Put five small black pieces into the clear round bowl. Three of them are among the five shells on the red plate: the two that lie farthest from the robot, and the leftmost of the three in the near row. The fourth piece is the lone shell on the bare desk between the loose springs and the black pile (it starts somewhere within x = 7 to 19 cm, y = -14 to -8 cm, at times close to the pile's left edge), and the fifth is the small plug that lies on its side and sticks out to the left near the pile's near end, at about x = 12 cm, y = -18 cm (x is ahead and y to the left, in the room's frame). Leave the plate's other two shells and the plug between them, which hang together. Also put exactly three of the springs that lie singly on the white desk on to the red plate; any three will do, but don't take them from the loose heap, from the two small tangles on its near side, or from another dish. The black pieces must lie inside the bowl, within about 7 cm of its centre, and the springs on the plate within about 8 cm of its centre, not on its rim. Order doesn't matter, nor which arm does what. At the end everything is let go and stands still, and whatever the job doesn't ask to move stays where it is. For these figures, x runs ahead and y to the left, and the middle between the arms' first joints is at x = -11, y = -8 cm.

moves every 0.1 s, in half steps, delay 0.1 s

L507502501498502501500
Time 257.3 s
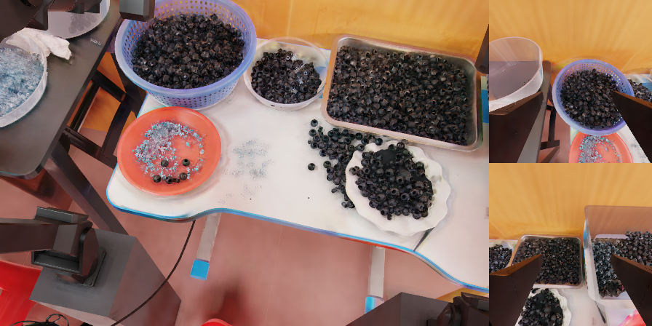C561 R600607348513562577599496487087 L449610382512564576599498486086

L525510506493510503500
L550518512488520508500
L577532515482528513500
L605542513477538517500
L626554506472544521500
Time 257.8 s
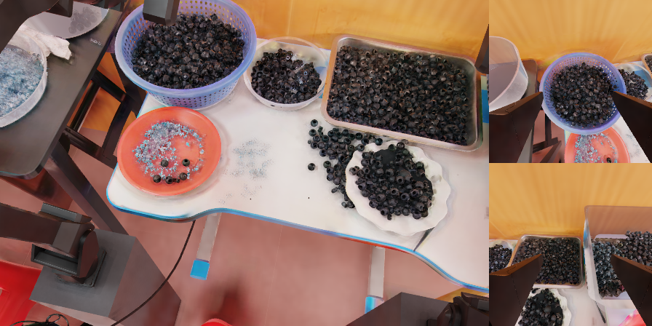C561 R600607348513562577599496487087 L461615384518572567596502471086

L638566494471550524500
L651576479471556529500
L658588460470558531500
L658596441471560533500
L650602424473560532500
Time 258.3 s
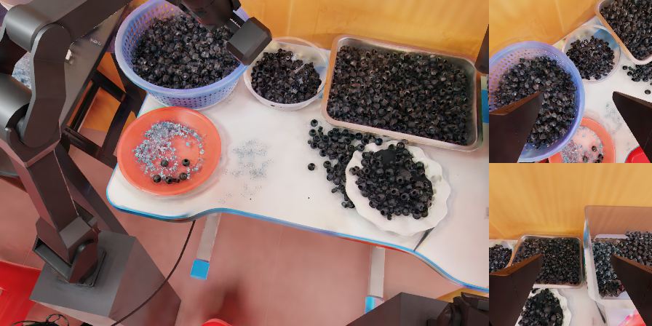C561 R600607348513562577599496487087 L496633380523591535571509430086

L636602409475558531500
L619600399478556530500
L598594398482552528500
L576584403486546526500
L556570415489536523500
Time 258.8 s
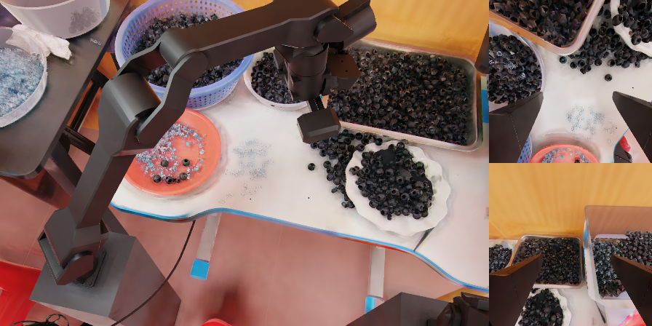C561 R600607348513562577599496487087 L526658357507599508527506404086

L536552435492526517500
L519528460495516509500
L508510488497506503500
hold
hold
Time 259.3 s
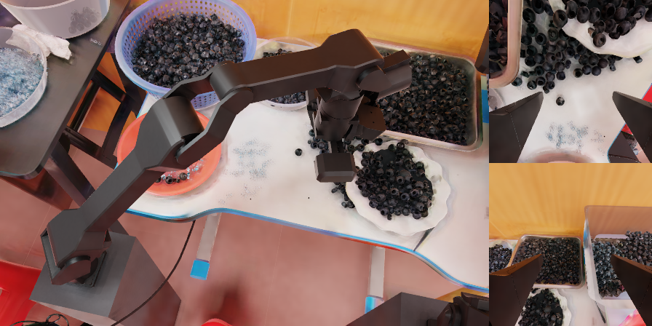C561 R600607348513562577599496487087 L532667346498600502510502401086

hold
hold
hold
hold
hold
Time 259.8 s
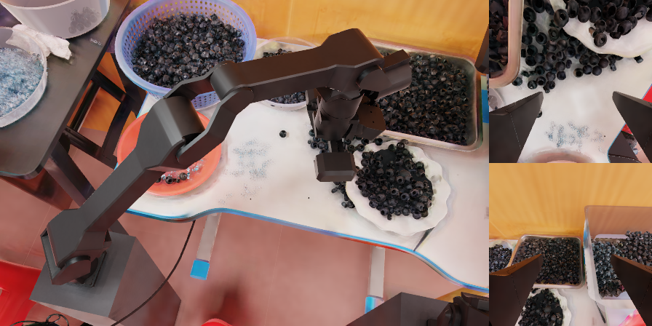C561 R600607348513562577599496487087 L532667346498600502510502401086

hold
L469484538500488500500
L409454604500464500500
L387448618500458500500
L431470565500476500500
L484494509
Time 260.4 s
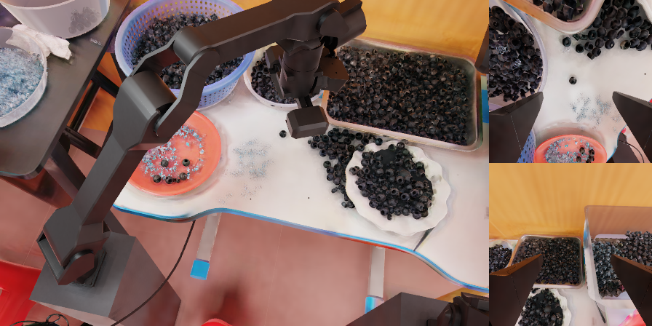C561 R600607348513562577599496487087 L517659363497600502530503405086

L504502494
hold
hold
hold
hold
L500510500500500500460
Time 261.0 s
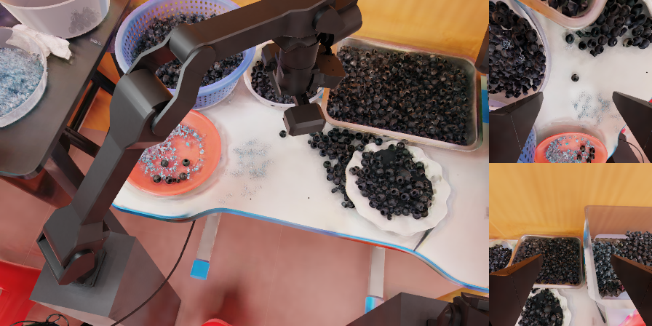C561 R600607348513562577599496487087 L516659362497600502530502405086

L502520499500500500460
L502526499500500500460
L500524500500500500474
L500526500500500500495
L501524502
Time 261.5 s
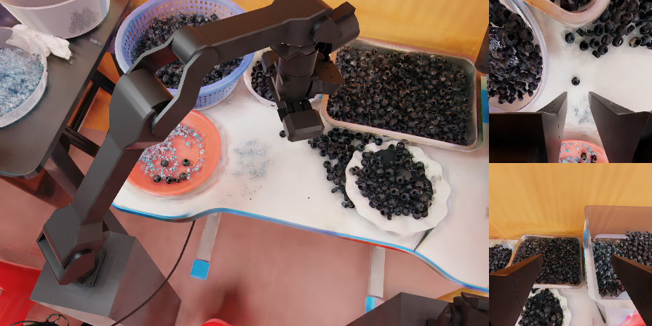C561 R600607348513562577599496487087 L517664362498600502530502405025

L500526500
L500526500
L500526500
L500524500
L500526500
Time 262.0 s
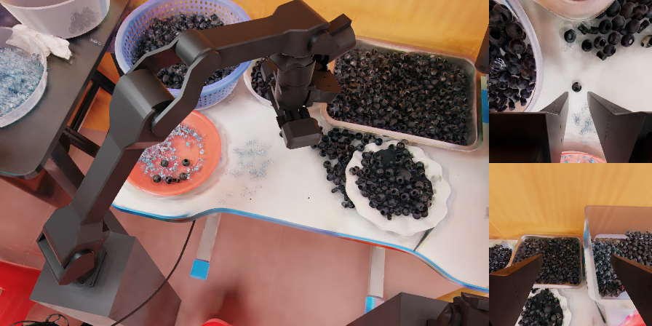C561 R600607348513562577599496487087 L517670363498600502530502405022

L500526500
L500524500
L500522500
L503518501
L500514500
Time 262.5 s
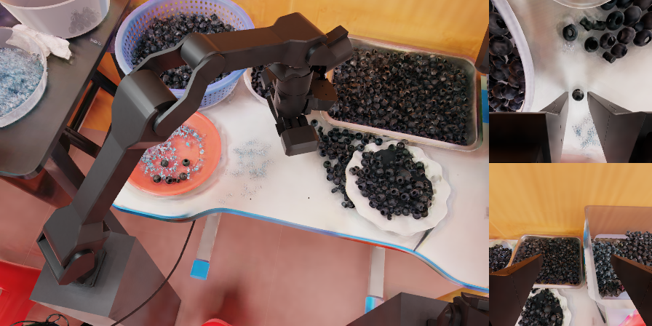C561 R600607348513562577599496487087 L517675363498600502530502405022

L500508500500500500477
L500504500500500500477
L500500500500500500488
L500500500500500500489
L500500500500500500489
hold
L500494500
L500486500
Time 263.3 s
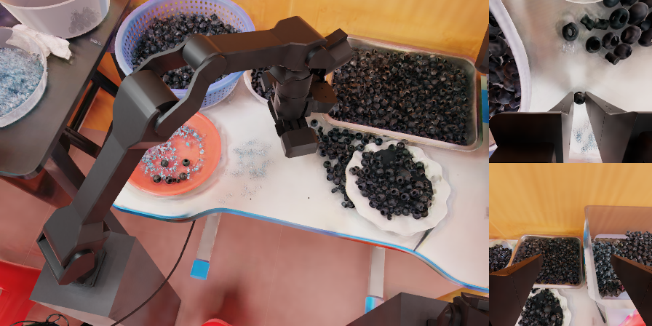C561 R600607348513562577599496487087 L517677363498600502530502405011

L501478502
L501472502
L500472504507510497490
L499474507514520496490
L499474507517526494490
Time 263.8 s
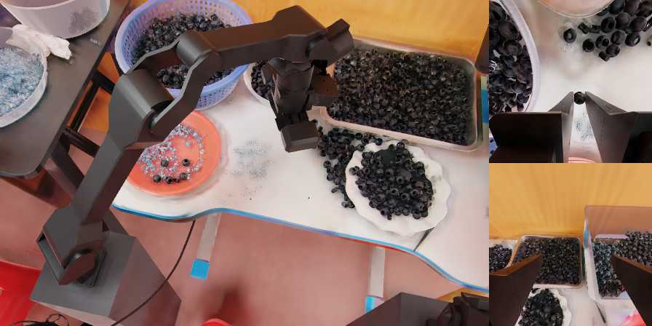C561 R600607348513562577599496487087 L517671363499600504526504404011

L501472506517526494490
L502472508517528494490
L500472509518528496490
L500474509518526496490
L502474508517526494490
